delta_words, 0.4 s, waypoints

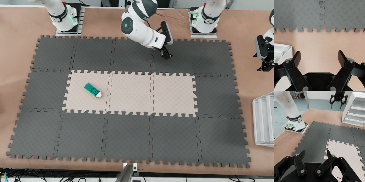R 181 827 536, 66 74 14, 20 0 -98, 87. L 673 839 451, 2 100 -2, 3 2 100, 88. Camera 1041, -1 95 32, 100 1 0

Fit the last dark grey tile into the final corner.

R right 0 close 1 L right 5 up 19 near 9 tipaway 0 close 1
